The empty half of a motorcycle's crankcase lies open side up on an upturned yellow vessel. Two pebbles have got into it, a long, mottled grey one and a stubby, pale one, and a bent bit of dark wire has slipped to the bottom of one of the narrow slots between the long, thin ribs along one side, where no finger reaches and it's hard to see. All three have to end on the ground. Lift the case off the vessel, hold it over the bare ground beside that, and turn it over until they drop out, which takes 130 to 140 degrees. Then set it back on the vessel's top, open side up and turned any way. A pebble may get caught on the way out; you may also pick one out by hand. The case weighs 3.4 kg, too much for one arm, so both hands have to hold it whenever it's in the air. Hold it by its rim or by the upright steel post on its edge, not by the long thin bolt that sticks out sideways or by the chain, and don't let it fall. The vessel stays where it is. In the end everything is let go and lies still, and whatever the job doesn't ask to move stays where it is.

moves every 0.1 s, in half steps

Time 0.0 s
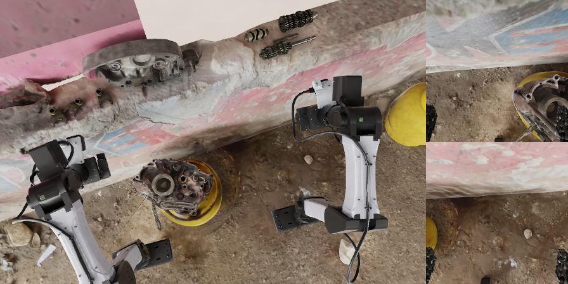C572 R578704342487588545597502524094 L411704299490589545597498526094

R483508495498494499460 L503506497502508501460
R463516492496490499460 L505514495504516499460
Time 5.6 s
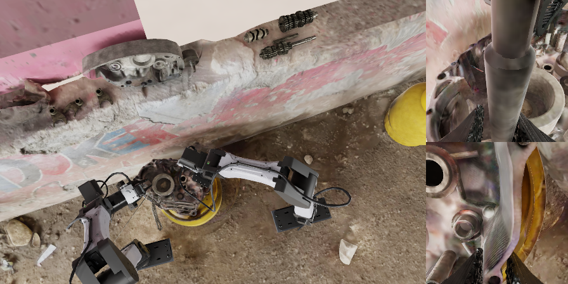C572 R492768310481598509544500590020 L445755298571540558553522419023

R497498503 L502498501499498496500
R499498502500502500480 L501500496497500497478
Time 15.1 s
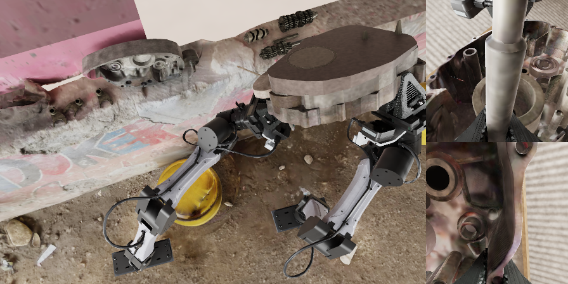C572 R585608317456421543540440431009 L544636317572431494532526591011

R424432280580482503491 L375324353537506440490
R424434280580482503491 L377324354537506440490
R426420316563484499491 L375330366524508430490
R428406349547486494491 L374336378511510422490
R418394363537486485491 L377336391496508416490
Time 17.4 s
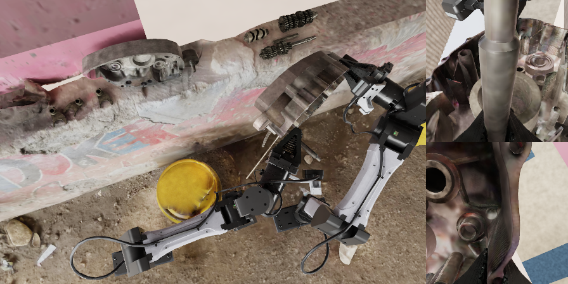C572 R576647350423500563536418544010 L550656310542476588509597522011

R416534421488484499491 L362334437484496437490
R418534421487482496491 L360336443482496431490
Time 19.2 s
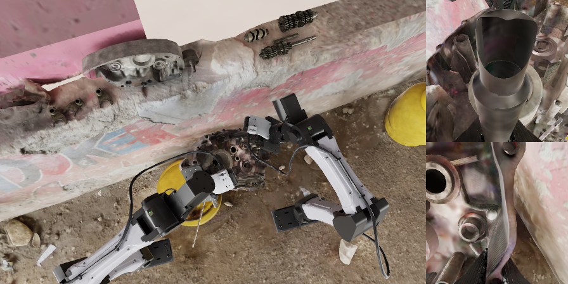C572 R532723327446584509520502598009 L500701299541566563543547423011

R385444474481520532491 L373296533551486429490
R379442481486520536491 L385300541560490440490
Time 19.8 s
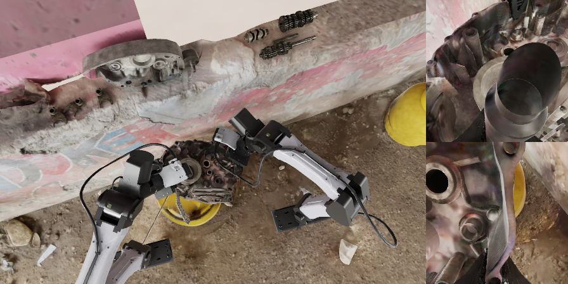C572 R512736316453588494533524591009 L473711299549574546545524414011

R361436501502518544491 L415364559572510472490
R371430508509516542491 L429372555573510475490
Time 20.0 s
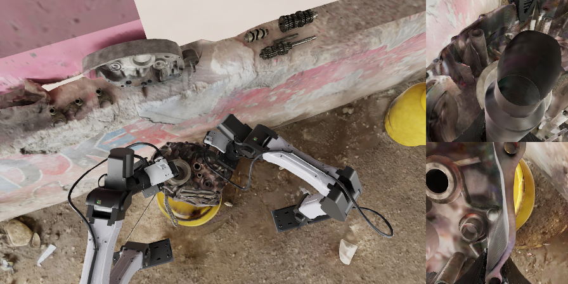C572 R504740314453588493537527589009 L465715300550574545545522413011

R386422514514512541491 L446376552573512477490
R417408523516510540491 L480364550573512477490
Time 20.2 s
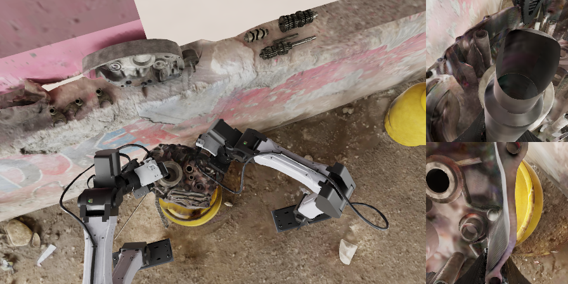C572 R499742313452587493538528588009 L460717300551573545545521413011

R439396527518508540491 L503350551572512479490
R452388530518506540491 L517340552572510479490
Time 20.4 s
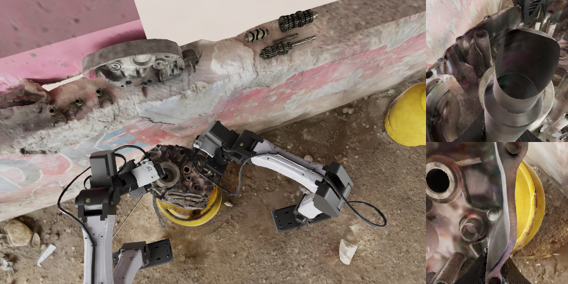C572 R497744312452588493539528588009 L457718300551573545545521413011

R457386529518506540491 L520340553572510479490
R457386529518506538491 L520340553572510479490
R457386529518506538491 L520340553572510479490
R458386532518506540491 L520340553572510479490
R458386532518506540491 L520340553572510479490
R447394527517508536491 L508356554571512476490
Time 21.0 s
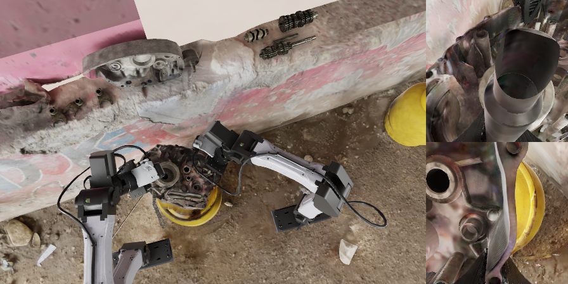C572 R497743312452587494539528588009 L457718300551573545545522413011

R438404522516508531491 L493374554570514474490
R439428516516510517491 L475406551571518468490
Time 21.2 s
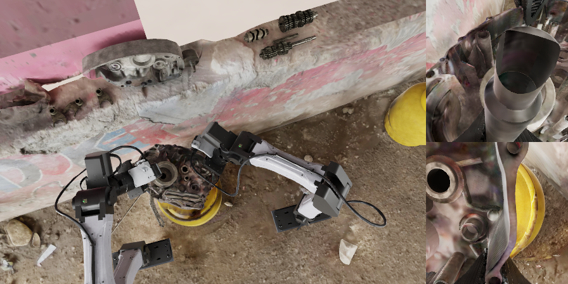C572 R496743312452588495540527587009 L456718300553571546545523414011

R445454510515512504491 L464436548572520464490
R459466512522510494491 L465466542573520454490
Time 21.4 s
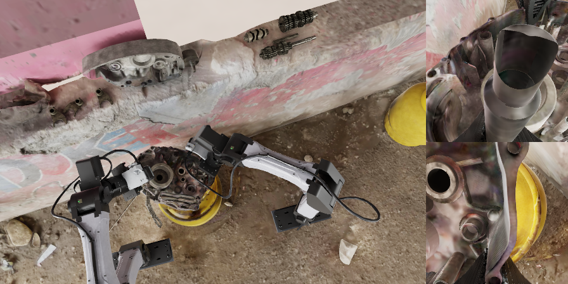C572 R492747311457590496543524587009 L450724299557567548547522414011

R472468517528508487491 L471480538575520448490
R478476527536504489491 L482490534575516446490
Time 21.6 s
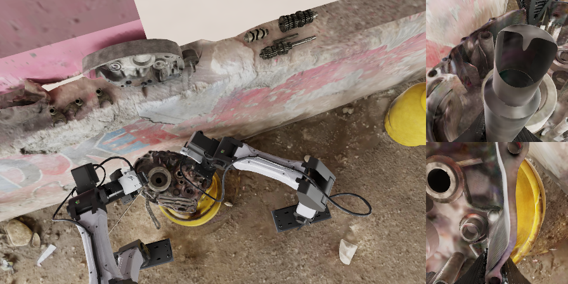C572 R490751310463593498544519588009 L447731298561562550548520415011

R478482533539502492491 L489496532576512444490
R480480536537500500491 L497486532570510451490
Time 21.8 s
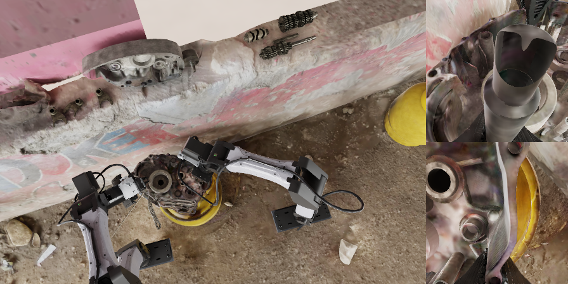C572 R490756310471596503545511589009 L446741297566553553550520416011

R480478536532500505491 L499476535564508456490
R474470532525500513491 L498456537558508464490
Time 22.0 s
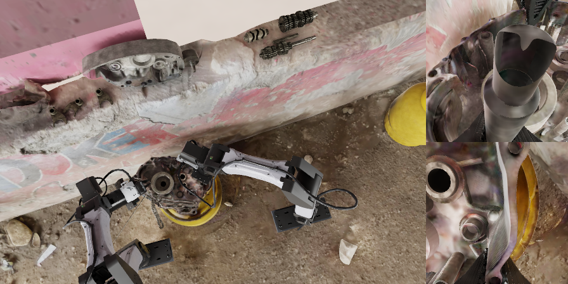C572 R491762310478597506545505589009 L446750297569547555552520417011

R473464532522500519491 L498446537555506467490
R472454527519500522491 L498434537552506471490
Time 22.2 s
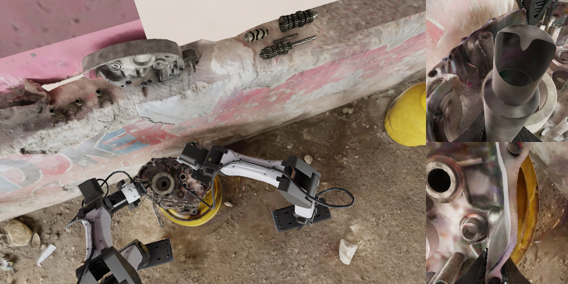C572 R491764311478597508545503589009 L446753297569546556552521417011

R470448525517500521491 L499428535549506472490
R476456518512498516491 L501436527540506476490
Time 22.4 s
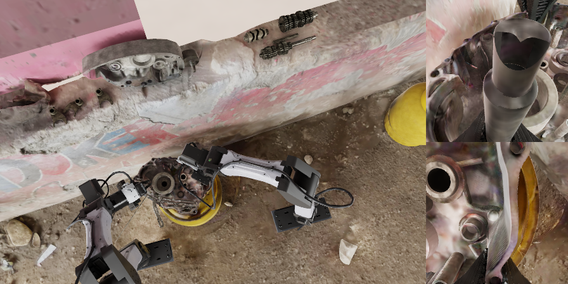C572 R491765311478597508545502589009 L446754298570544557554521418011

R482468512511498511491 L500452521530506481490
R488482505509496507491 L501468513520504487490
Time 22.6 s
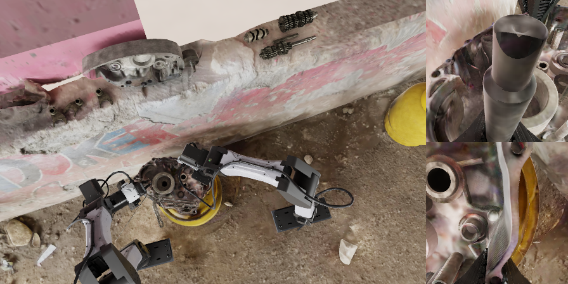C572 R491766311478597508545502589009 L446754298570542557554520418011

R494496498504496501491 L501486504511502491490
R499506496502496499491 L501500498506502493490
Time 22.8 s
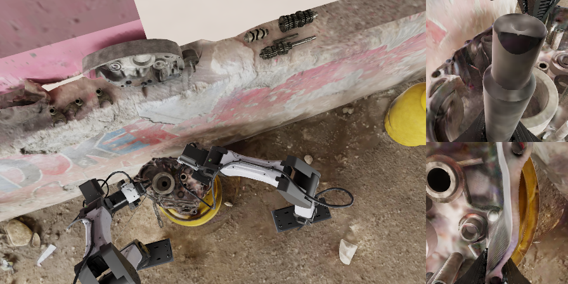C572 R491766311478597508545502589009 L446754298570542557554520418011

R503516490502494494491 L500516492499502496490
R503516490502494494491 L500514492
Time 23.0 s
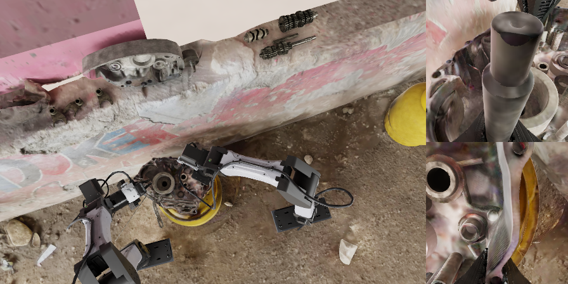C572 R491766311479597508545502590009 L446754298571542557554520418011

R503514490502496494491 L500514492
R503512490501496496491 L500512492
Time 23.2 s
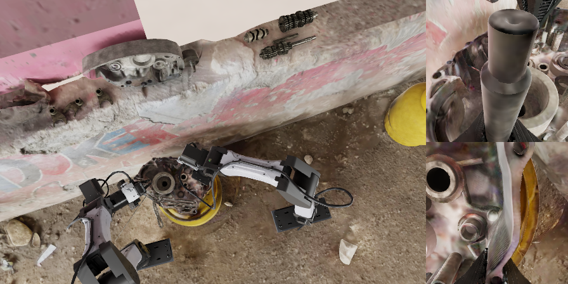C572 R492766311479597508544502590009 L446754298571541557554520418011

R503512490501496496491 L498512493
R501512490501496496491 L500512492
R503512490501496496491 L498512493
R501512490501496496491 L498512493
R501512490501496496491 L498512491
R503512490501496496523 L498512491501500498521
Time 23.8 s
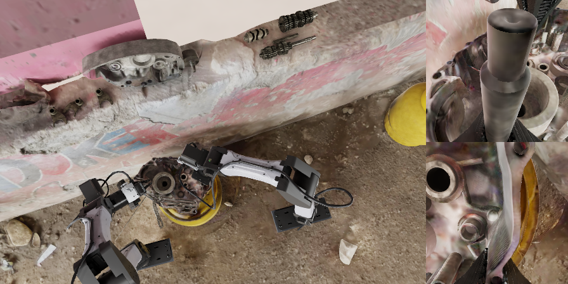C572 R492766311479597509544502590011 L446754298571541557554520418013

R503512490501496496523 L498512491501500498521
R501510490501496496518 L500512492499500498517
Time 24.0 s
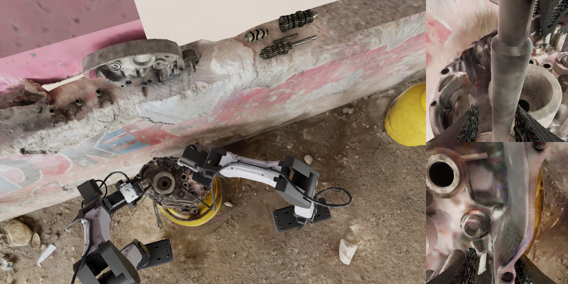C572 R492768310480598508543501590031 L444754299570541559555521420030

L511512491
L511514491497506497500
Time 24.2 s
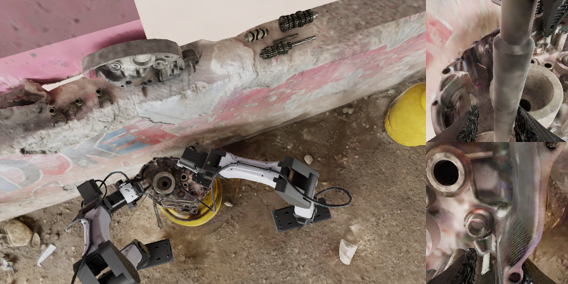C572 R492768310480598508542501591031 L444754299569541559555522420030

L513514489497506497500
R500482506499502502500 L506504487494504500500
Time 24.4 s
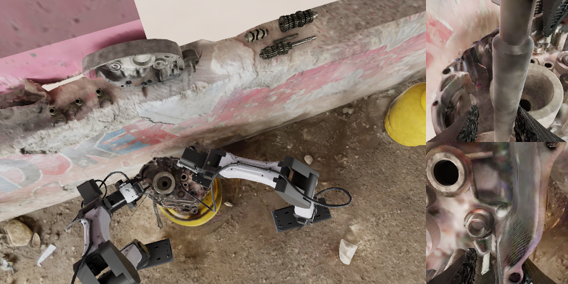C572 R492768310480598508542501591031 L444754299569541559555522420030

R501468511499504504500 L500494485491502504500
R508440508499504504500 L481480470484500514500
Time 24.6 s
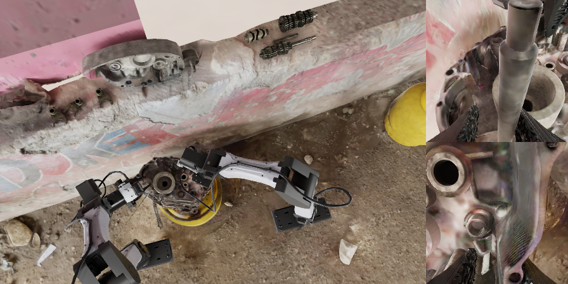C572 R492768310480598508542501591031 L444753299569541559555523420030

R513414504 L466474451475496524500
R519384499 L457460436467494538500
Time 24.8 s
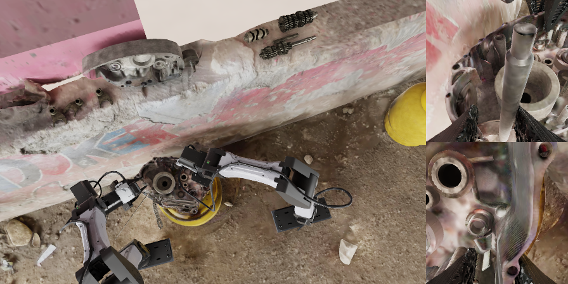C572 R491765310480598508542501591031 L439749297564548560556523421031

R528364495 L457446430462494548500
R533362493501504504528 L474440429453494549529
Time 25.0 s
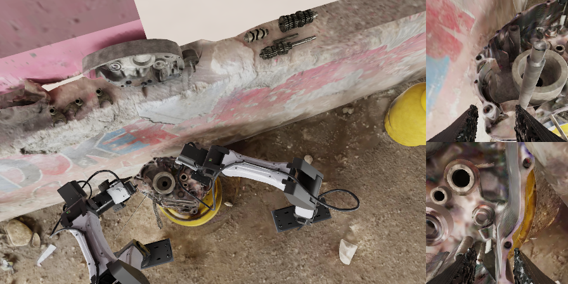C572 R491756309478597509542501591038 L433741296552558562555532423038

R538374492499504502528 L497456420443492540529
R540402490499504498540 L510478426440490529540
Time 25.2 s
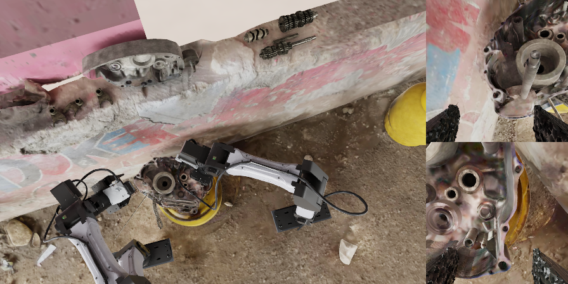C572 R492748309477597509542501591065 L432734293542568559553535423065

R540422490497504495535 L516492434444490522535
R535442493499504498522 L512512447454490510522
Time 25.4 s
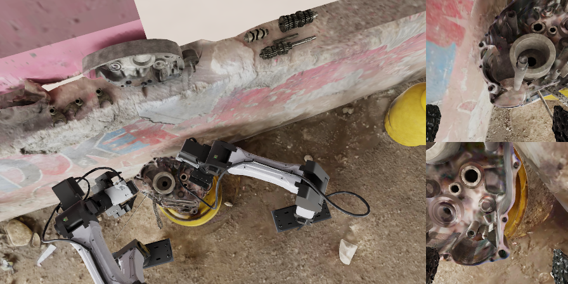C572 R493746309478597509542501591089 L433731291538574556552532421088

R530452496498504499505 L506522456463492504506
R523458498 L504528464471494500500
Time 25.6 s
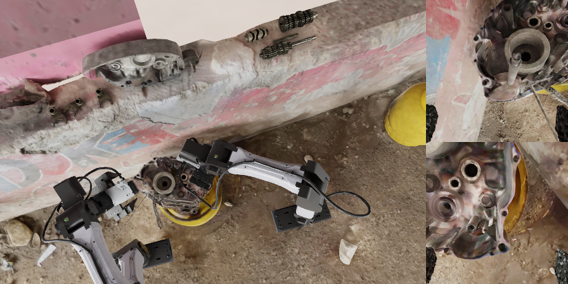C572 R494745308480598508542501591093 L433731289535578552554528421093

R519458499 L504524470477498500500
R516458500501504504500 L507520475480502499500
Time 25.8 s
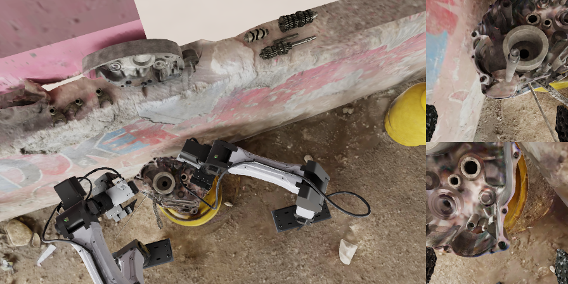C572 R495745308481598508542501591093 L432732288534579551555527421093

R514456502503504505500 L508518477482502499500
R514456502502504507500 L508518477484502500500
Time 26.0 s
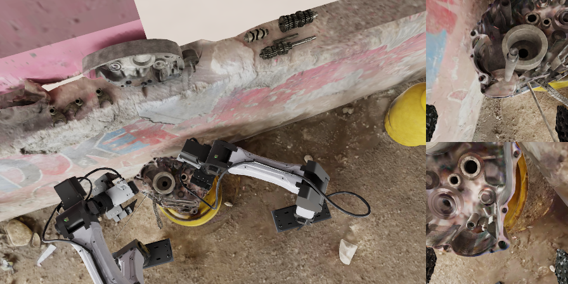C572 R495745308481598508542501591093 L433732288534580550555526421093

R513456504502504507500 L508516479484502500500
R513456504500504506500 L508516479484504500500
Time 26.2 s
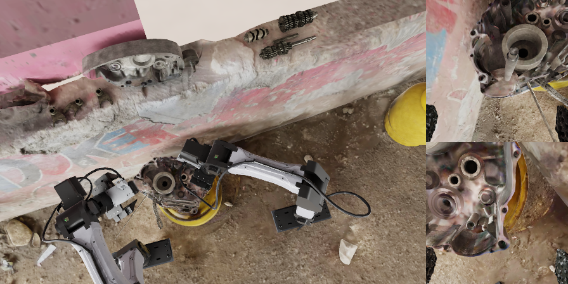C572 R495745308481598508542501591093 L432732288534580550555526421093

R512456501500504506500 L508516479484504500500
R512458501500504506500 L508516479484504500500
R512458501502504507500 L508516479486504498500
R512458501503504505500 L508516479486504498500
R512458503502504507500 L508516479486504498500
R513458504502504507500 L510516480486504498500
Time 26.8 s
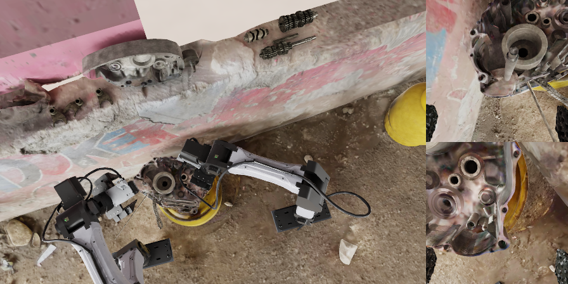C572 R495745308481598508542501591093 L433732288534580550556526421093

R513458504500504506500 L510516480486504498500
R512458501500504506500 L507514481485504500500
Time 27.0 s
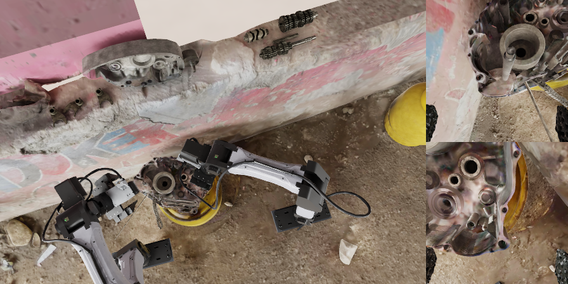C572 R495745308481598508542501591093 L433732288534580549556525421093

R512458501502504507500 L505514483487504501500
R512458501502504507500 L504514485487504501500
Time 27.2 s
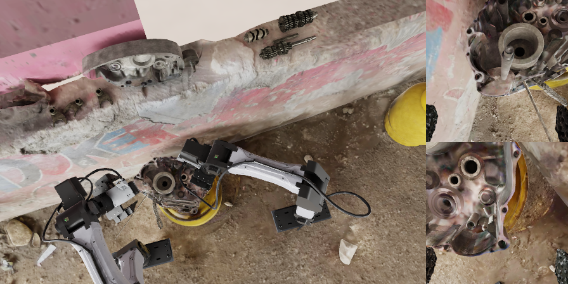C572 R495745308481598508542501591093 L433732287534581548556524421093

R513458504502504507500 L504512487490504499500
R513458504502504507500 L506512487490504499500
R512458503500504506500 L506512487490504499500
R512458501500504506500 L506512487490504499500
R512458501502504507500 L506512487490504499500
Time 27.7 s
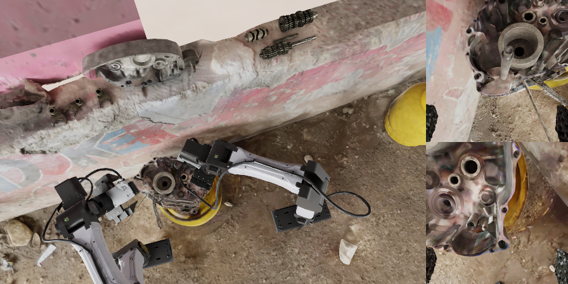C572 R495745308481598508542501591093 L433732287534581548556524420093

R512458501502504507500 L506512487490504499500
R513458504502504507500 L503512488490504499500
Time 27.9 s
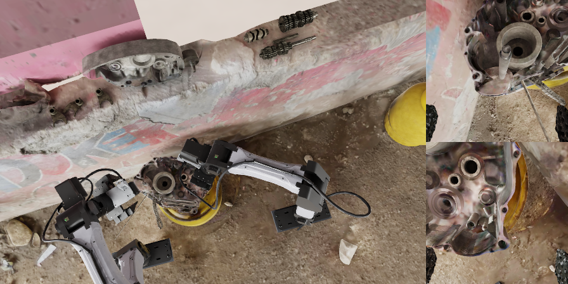C572 R495745308481598508542501591093 L433732287534581548556523420093

R513458504502504507500 L503510490492504500500
R512458503500504506500 L503510490492504500500
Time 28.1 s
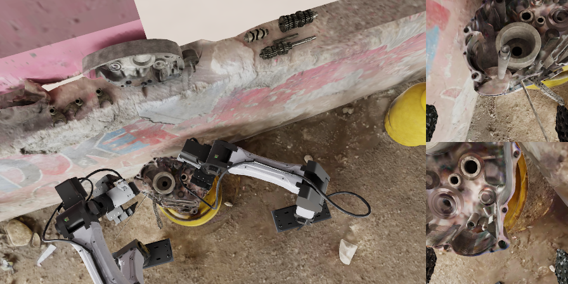C572 R495745308481598508542501591093 L433733287534581547556523420093

R512458501500504506500 L502510492492504500500
R512458501502504507500 L502510492492504500500
R512458501502504507500 L502510492494504500500
R512458503503504505500 L502510492493504502500
R513458504502504507500 L502508492493504502500
R513458504500504506500 L502510492494504500500
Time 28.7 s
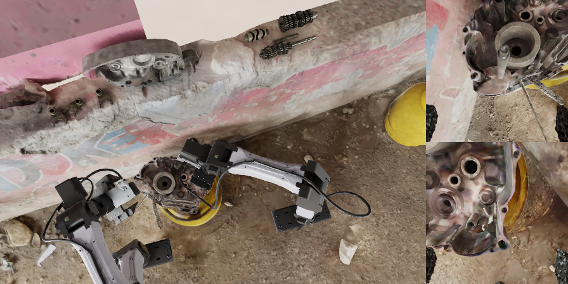C572 R495745308481598508542501591093 L433733286535581547556523420093

R513458504500504506500 L502508492494504500500
R512458501500504506500 L502508492494502500500
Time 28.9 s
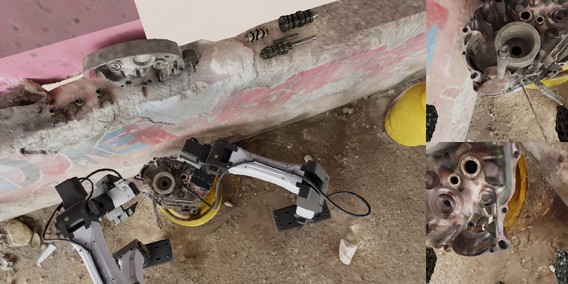C572 R495745308481598508542501591093 L433733286535581547556523420093

R512458501502504507500 L502508492494504500500
R512458501503504505500 L502508492494502500500
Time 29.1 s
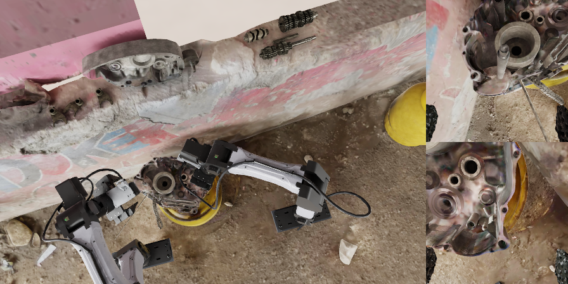C572 R495745308481598508542501591093 L433733286535581547555523420093

R512458503503504505500 L502508492494502500500
R513458504500504506500 L502508492494502500500
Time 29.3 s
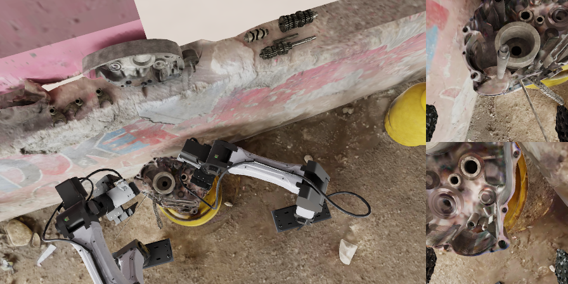C572 R495745308481598508542501591093 L433733286535581547555523420093

done
